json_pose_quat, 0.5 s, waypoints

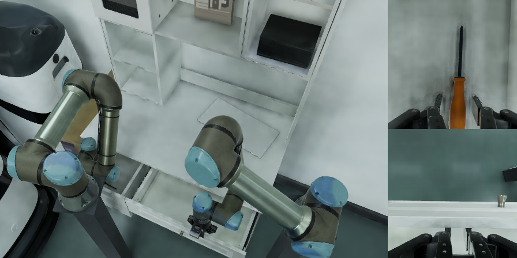R 3 -40 -31, 0 0 -100, 32 95 0, 20. L 282 542 -192, -9 3 -99, -94 33 10, 44. Camera -522 -57 1482, 58 6 -81, 10 -99 0
{"right": {"position": [0.003, -0.040, -0.031], "rotation": [0.002, -0.164, -0.986, 0.001], "gripper": 0.020}, "left": {"position": [0.282, 0.542, -0.192], "rotation": [0.029, 0.578, -0.814, -0.042], "gripper": 0.044}}

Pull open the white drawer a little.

{"right": {"position": [-0.009, -0.035, -0.019], "gripper": 0.025}, "left": {"position": [0.282, 0.542, -0.171], "rotation": [0.028, 0.578, -0.815, -0.042]}}
